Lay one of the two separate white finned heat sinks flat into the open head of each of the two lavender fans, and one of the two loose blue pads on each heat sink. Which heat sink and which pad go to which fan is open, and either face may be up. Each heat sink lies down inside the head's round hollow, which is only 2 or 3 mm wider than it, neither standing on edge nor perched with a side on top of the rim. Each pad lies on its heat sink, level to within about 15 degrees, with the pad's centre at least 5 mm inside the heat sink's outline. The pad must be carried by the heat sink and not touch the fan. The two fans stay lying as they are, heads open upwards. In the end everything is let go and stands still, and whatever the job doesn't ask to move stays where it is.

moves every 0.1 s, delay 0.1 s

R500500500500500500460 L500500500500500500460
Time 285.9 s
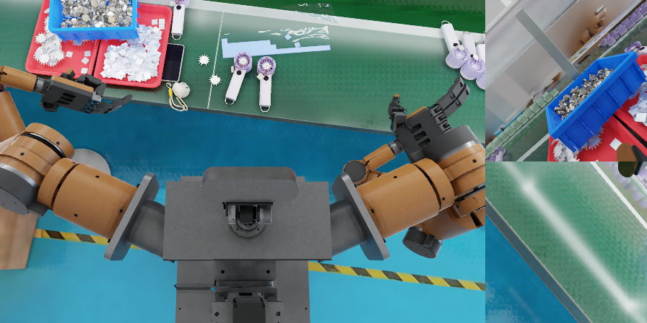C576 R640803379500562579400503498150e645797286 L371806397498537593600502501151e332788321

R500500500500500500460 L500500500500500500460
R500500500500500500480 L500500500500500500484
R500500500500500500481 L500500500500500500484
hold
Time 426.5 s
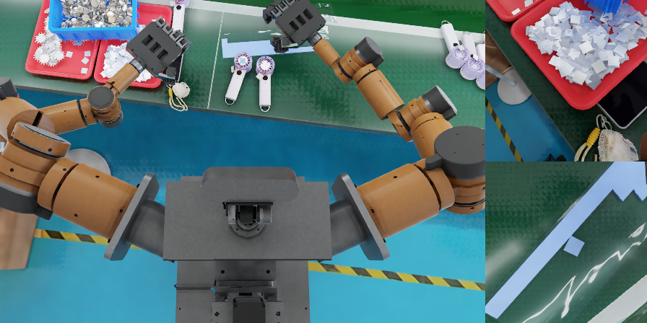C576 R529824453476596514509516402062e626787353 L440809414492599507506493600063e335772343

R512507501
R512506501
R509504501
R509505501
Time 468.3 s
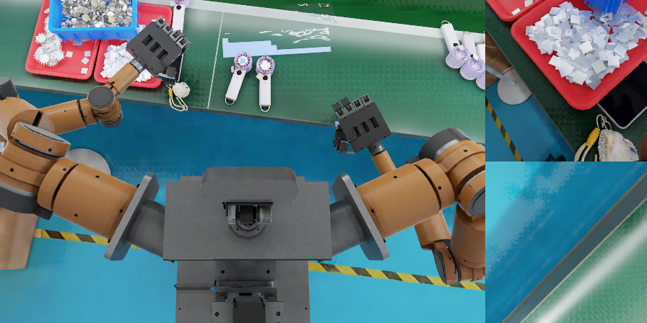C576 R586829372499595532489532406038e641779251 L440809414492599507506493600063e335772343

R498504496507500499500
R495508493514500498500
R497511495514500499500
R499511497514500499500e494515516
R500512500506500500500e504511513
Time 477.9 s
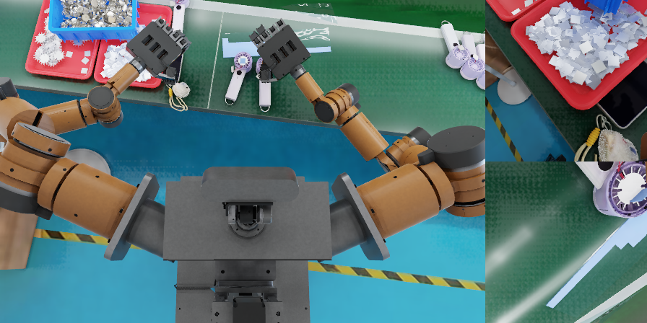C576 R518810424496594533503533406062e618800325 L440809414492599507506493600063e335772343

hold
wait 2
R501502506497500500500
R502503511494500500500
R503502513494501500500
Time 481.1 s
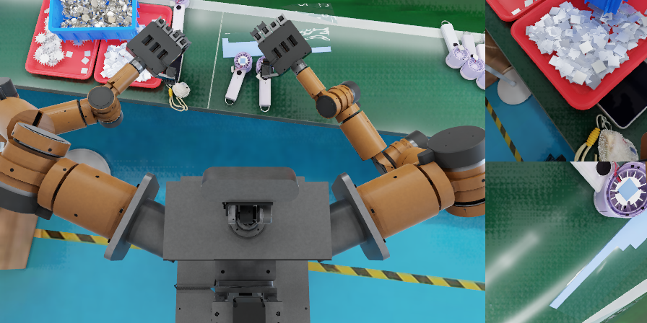C576 R519808424496597525502525403062e614800323 L440809414492599507506493600063e335772343

R524495491490503501500e493502480
R541498492488506500500e492501474
R552505492487509499500e492500474
R553509493488509498500e493500478
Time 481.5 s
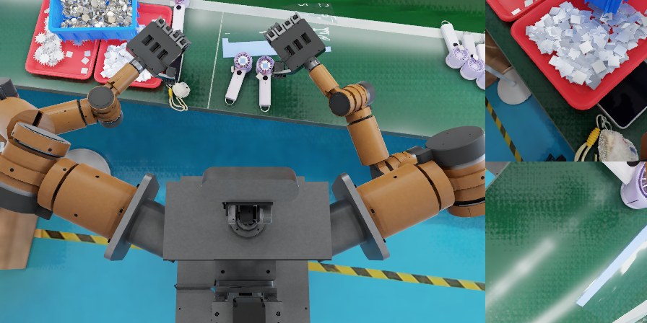C576 R536808420498600507494507400062e611800314 L440809414492599507506493600063e335772343

R537508495492506498500e495499486
R514503498497503500500e498500495
R502501499
hold
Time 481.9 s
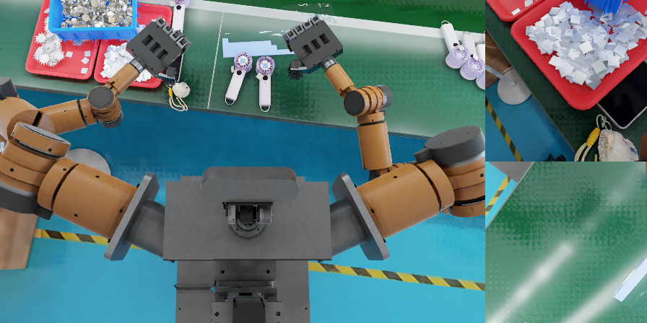C576 R545810419500600500488500401061e610800309 L440809414492599507506493600063e335772343

hold
hold
hold
hold
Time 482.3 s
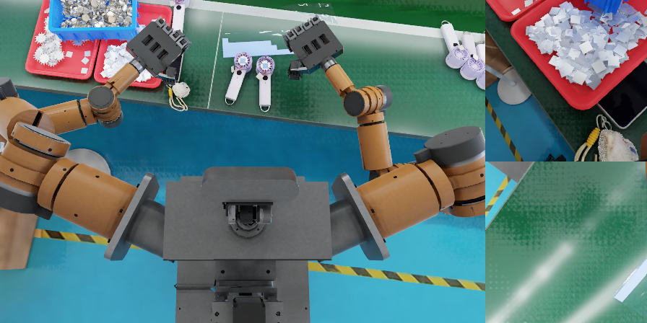C576 R545810419500600500489500401061e610800309 L440809414492599507506493600063e335772343

hold
hold
hold
hold
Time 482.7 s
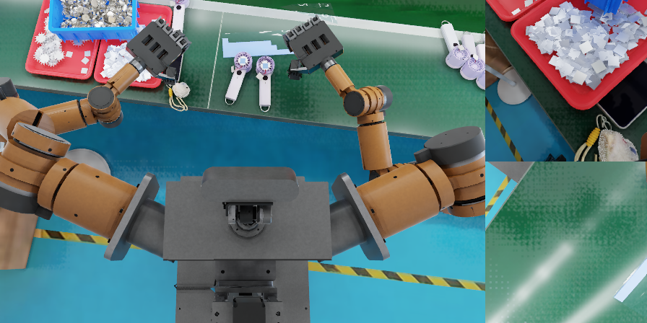C576 R545810419500600500489500401061e610800309 L440809414492599507506493600063e335772343

hold
hold
hold
hold
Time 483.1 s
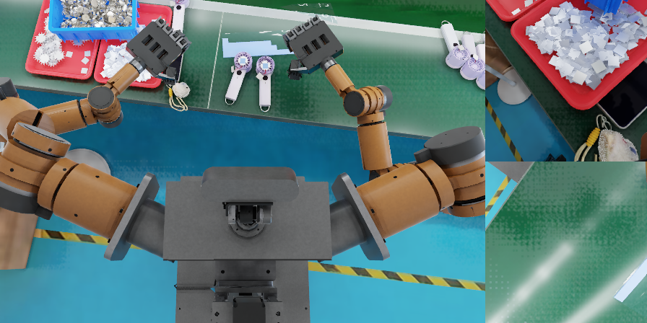C576 R545810419500600500489500401061e610800309 L440809414492599507506493600063e335772343

done
